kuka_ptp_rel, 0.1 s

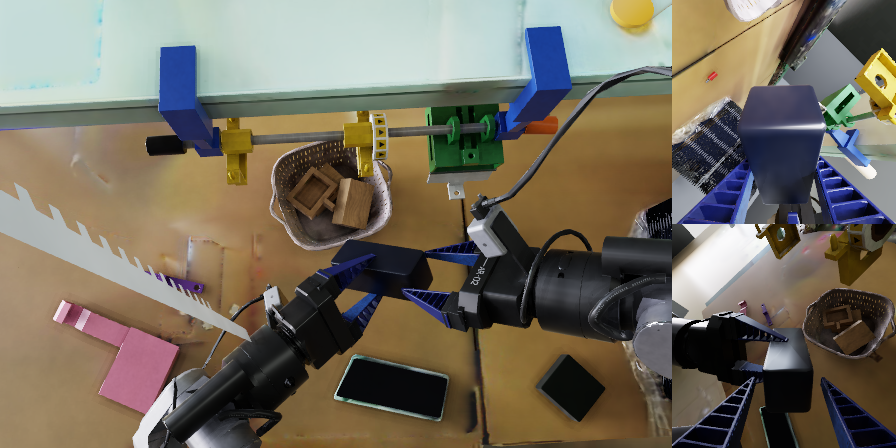R joints -30 -79 19 -124 -110 51 -98, 347 -106 285, 24 78 -58, 75 -53 -40, 68. L joints 2 21 -31 -133 28 35 -29, 352 -51 240, 68 -70 -23, 61 35 71, 53. Camera 253 2 924, 24 0 -97, 0 -100 0

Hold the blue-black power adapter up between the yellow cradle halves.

R: PTP_REL {A1 0.61, A2 -0.45, A3 -0.76, A4 0.00, A5 -0.69, A6 0.17, A7 -0.47}
R: GRIP(68.1)
L: PTP_REL {A1 0.04, A2 -0.21, A3 0.01, A4 -0.05, A5 -0.08, A6 0.17, A7 -0.13}
L: GRIP(11.8)
